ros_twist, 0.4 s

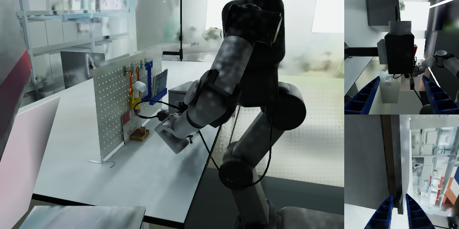R 209 -497 155, 93 -25 -27, 26 -7 96, 21. L 216 -5 155, -4 -100 1, 3 1 100, 72. Camera -49 1175 575, 27 -90 -34, -96 -29 0

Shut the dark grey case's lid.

right_twist: {linear: {x: -0.007, y: 0.001, z: -0.048}, angular: {x: -0.01, y: -0.05, z: 0.01}}
right_gripper: {position: 0.020}
left_twist: {linear: {x: 0.000, y: 0.000, z: 0.000}, angular: {x: 0.00, y: 0.00, z: 0.00}}
left_gripper: {position: 0.073}
